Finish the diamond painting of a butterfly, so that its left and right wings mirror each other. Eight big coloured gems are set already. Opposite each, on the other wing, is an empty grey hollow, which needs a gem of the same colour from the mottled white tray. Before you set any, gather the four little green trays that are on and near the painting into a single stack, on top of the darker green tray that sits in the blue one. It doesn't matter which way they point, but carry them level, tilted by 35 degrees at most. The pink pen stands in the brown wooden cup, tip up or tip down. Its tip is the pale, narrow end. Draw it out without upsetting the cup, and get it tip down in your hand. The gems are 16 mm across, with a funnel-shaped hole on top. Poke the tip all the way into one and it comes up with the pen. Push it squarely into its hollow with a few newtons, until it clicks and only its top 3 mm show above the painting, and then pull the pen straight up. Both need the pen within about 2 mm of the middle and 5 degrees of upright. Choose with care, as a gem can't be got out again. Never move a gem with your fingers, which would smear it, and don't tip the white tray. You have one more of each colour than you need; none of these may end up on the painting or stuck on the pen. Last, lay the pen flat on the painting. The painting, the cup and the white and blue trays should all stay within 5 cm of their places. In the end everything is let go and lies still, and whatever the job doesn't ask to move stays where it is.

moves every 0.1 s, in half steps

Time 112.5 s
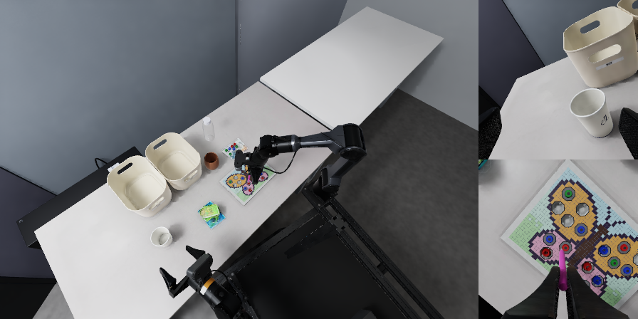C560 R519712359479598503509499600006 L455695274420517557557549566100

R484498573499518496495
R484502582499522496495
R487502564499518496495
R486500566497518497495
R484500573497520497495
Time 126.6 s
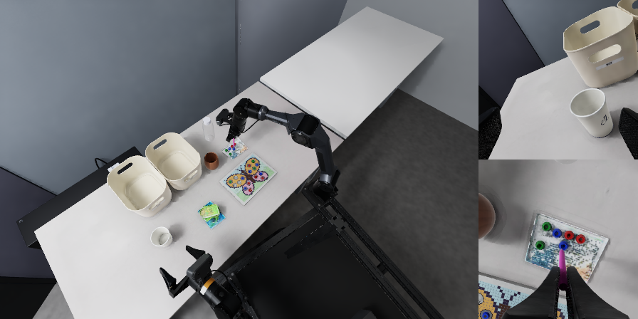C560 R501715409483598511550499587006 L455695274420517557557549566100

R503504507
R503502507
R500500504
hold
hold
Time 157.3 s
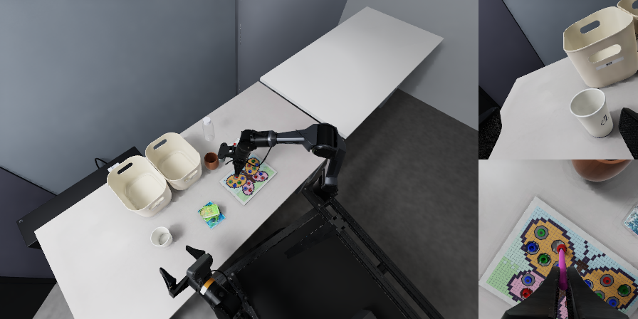C560 R505717368482598505519499598006 L455695274420517557557549566100

R496494491
R496492491
R496492491
R498492490
R499492492
R497492493
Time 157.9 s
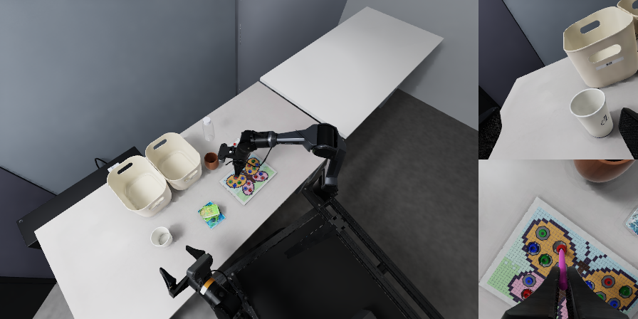C560 R504718368481598505519499598006 L455695274420517557557549566100

R498492494
R499494496
R499496498
hold
hold
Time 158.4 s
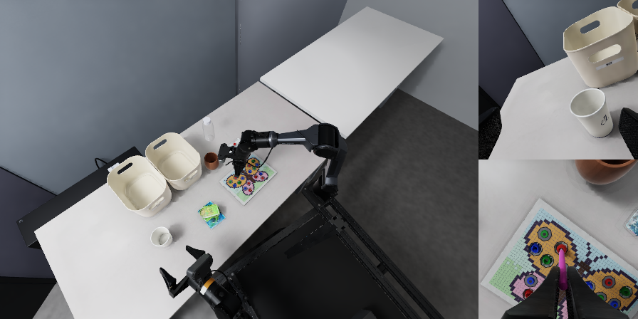C560 R504717367480598505518499598006 L455695274420517557557549566100

hold
R500502500
R502504499
R500504500
R500506500
R500506500
R500508500
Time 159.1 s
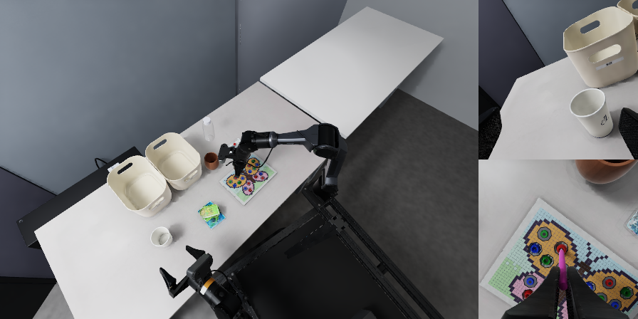C560 R504717367480598505518499598006 L455695274420517557557549566100

R500508500
R500508500
R500510500
R500510500
R500514500
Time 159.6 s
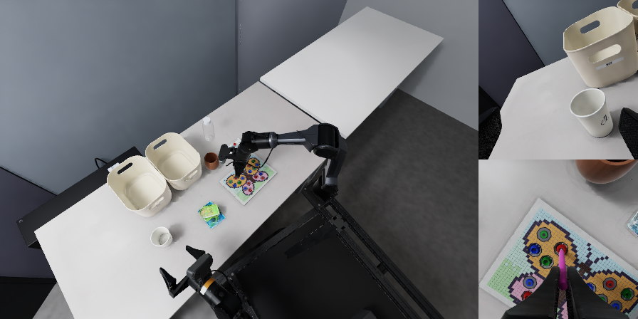C560 R504718367480598505518499598006 L455695274420517557557549566100

R500516500
R504524500
R510532498
R508528499
R506520500
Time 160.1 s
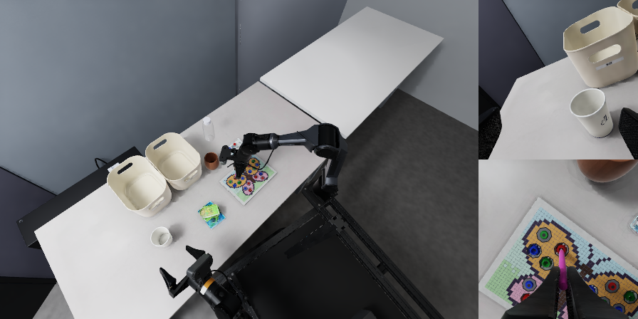C560 R505720367478597505518499598006 L455695274420517557557549566100

R506520500
R506520500
R506520500
R506520500
R501498502
R493478503
R494464502
R496452501
R499454503
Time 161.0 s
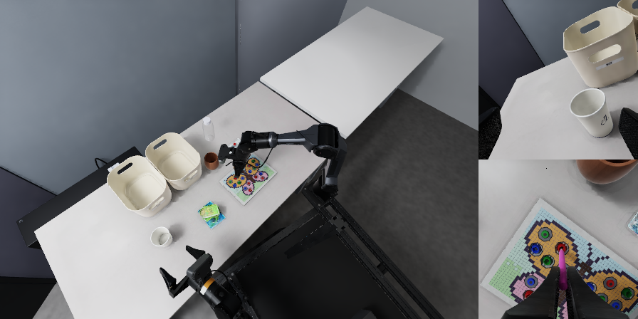C560 R504717367480598505518499598006 L455695274420517557557549566100

R499460503
R530472499497508493495
R559480498494516485495
R558486498496516484495
R563492501495516483495
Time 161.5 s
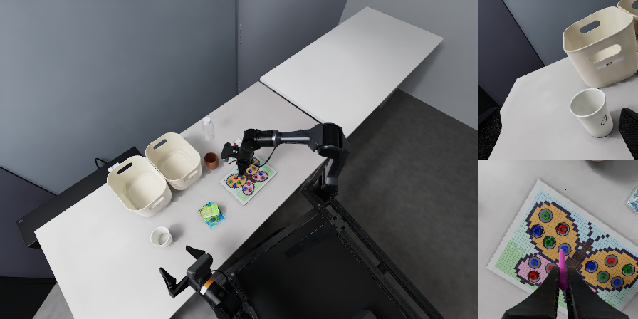C560 R511715366487599503524500597006 L455695274420517557557549566100

R559494502496514484495
R557494503497514486495
R551494503497512486495
R536492503498510490495
R530492505499508492495
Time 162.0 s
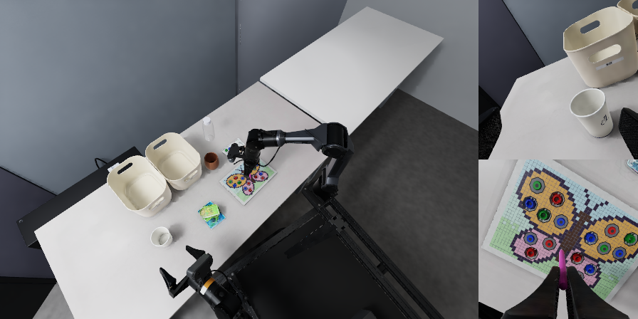C560 R519716365495600501530500595006 L455695274420517557557549566100

R527492504500508494495
R527492504500508494495
R526492505500508494495
R526492507500506494495
R526494507499506492495
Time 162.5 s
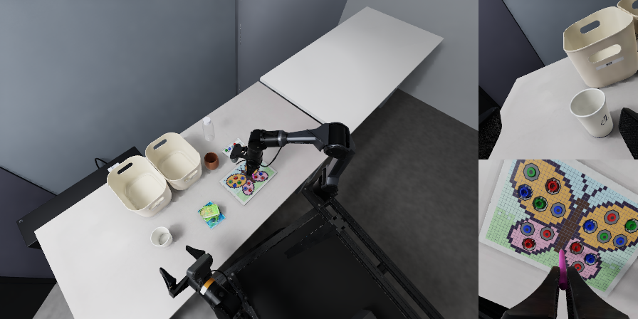C560 R523717365499600501534500594006 L455695274420517557557549566100

R524492506500506494495
R517490506499506496495
R513490506
R509488505
R508488503
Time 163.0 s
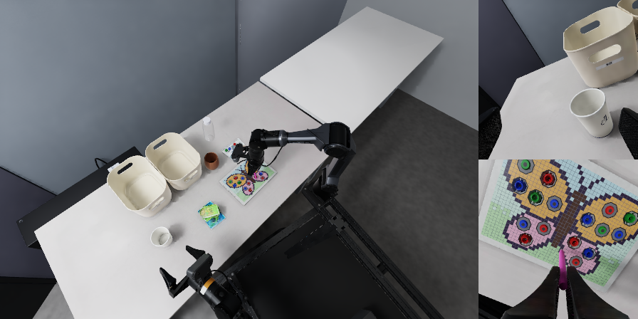C560 R525717365500600500535500594006 L455695274420517557557549566100

R508488503
R508488503
R505490502
R503492501
R499494503
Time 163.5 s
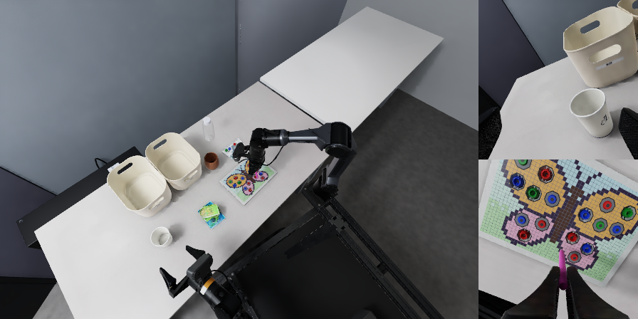C560 R526716365502600500536500593006 L455695274420517557557549566100

R496496501
R496496501
R496498501
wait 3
R497506499
R497512499
R497518499
R499524496
R499526496501498497509
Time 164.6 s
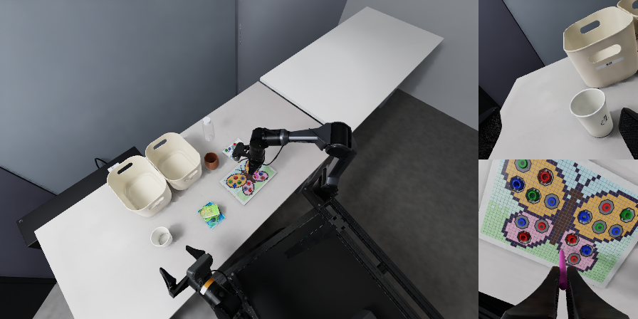C560 R525716366501600500537500593006 L455695274420517557557549566100

R501526497
R482530503
R461534511
R441542519
R431548526
